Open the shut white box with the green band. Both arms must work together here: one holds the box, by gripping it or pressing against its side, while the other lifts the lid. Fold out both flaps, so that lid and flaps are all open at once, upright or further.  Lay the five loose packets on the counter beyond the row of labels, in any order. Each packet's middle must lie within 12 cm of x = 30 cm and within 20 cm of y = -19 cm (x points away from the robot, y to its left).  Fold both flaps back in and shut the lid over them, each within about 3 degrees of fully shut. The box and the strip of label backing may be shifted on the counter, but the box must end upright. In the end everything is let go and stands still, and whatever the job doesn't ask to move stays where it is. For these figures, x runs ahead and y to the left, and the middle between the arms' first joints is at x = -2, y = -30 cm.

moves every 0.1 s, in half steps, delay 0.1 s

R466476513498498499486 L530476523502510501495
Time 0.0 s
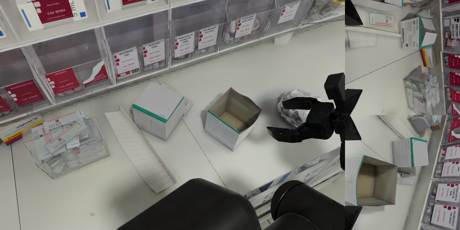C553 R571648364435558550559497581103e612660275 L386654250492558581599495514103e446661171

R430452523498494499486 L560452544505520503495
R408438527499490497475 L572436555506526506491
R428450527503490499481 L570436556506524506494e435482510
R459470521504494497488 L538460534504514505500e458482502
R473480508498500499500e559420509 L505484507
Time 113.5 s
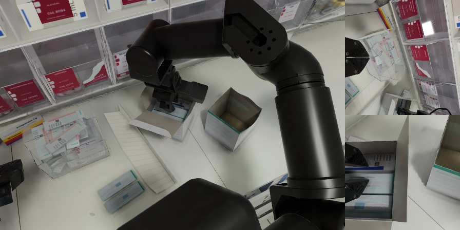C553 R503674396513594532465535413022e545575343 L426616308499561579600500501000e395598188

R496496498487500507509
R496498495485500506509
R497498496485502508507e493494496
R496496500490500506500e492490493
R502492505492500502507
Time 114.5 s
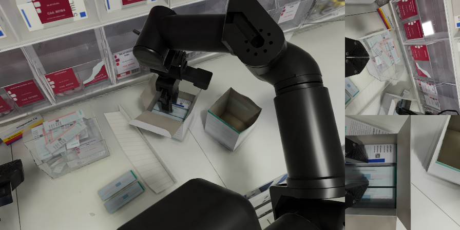C553 R501674393503600508462508408037e544577344 L426616308499561579600500501000e395598188

R499498502485500506500
R499498502491500504500
hold
R501498503e493492496
R500498504e493492496
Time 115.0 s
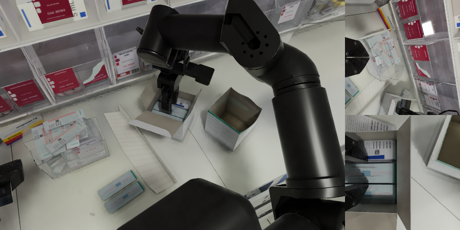C553 R501675392500600500462500407041e544577344 L426616308499561579600500501000e395598188

R502494505
hold
hold
hold
hold
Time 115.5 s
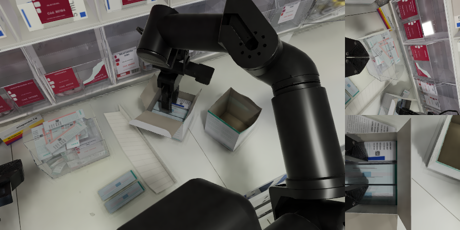C553 R501674393500600500462500407041e543577344 L426616308499561579600500501000e395598188

hold
hold
R501504498
R500508496
R500508496
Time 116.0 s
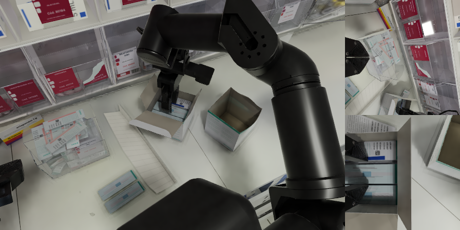C553 R501675393500600501462501407041e543577344 L426616308499561579600500501000e395598188

R500506496
R499508497
R499508497
R499508497
R500508500
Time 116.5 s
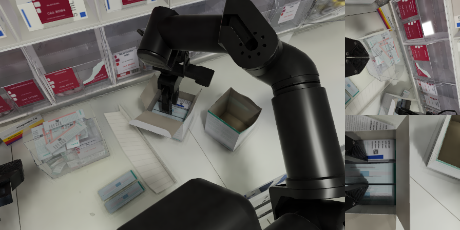C553 R501676393500600501462501407041e543577344 L426616308499561579600500501000e395598188

R500508500
R501508498
R500504500
R498504499
R498506499
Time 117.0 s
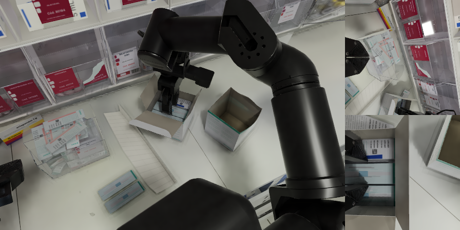C553 R502677393500600501462501407041e543578344 L426616308499561579600500501000e395598188

R498508499
R498508499
R500506500
R500506500
R498506499
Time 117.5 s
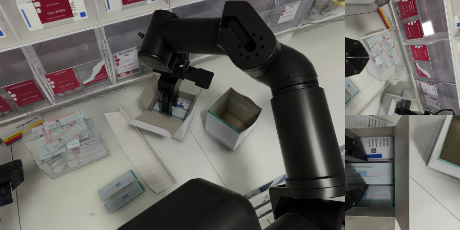C553 R501678392500600500462500407041e543578344 L426616308499561579600500501000e395598188

R500506500
R500504500
hold
hold
hold
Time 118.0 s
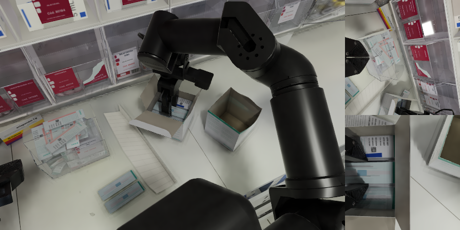C553 R501679392500600500462500407041e543579344 L426616308499561579600500501000e395598188

hold
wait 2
R502502501500500500485
R502502501500500500485
R502500501500500500489
R502500501500500500491
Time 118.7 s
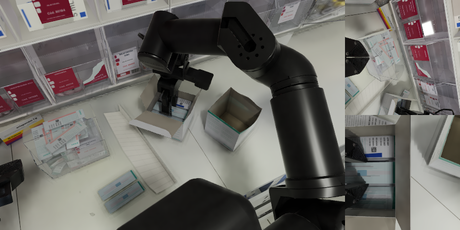C553 R501679392500600500462500407036e543579344 L426616308499561579600500501000e395598188

R502502501500500500491
R503502499501500498491
R500496500
R500490500
R500492500
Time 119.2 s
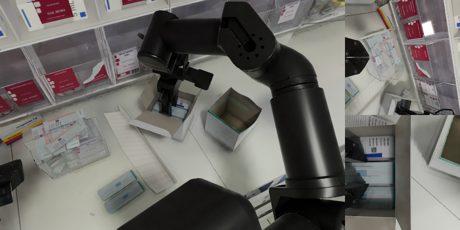C553 R501679392500600501462501407036e543579344 L426616308499561579600500501000e395598188

R500494500
hold
hold
hold
hold
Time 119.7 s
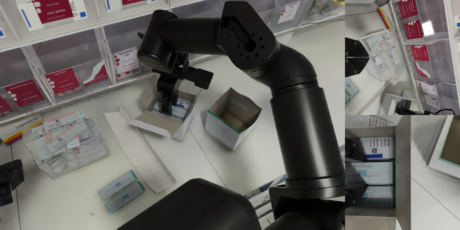C553 R501678392500600501462501407036e543578344 L426616308499561579600500501000e395598188

hold
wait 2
R500498500
R500496500
R499494502
R499494502
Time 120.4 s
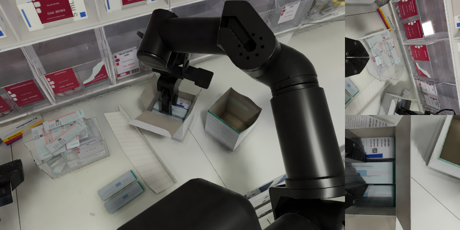C553 R501677392500600501462501407036e543578344 L426616308499561579600500501000e395598188

R500494500
R500494500
R500496500
R500496500
R500494500
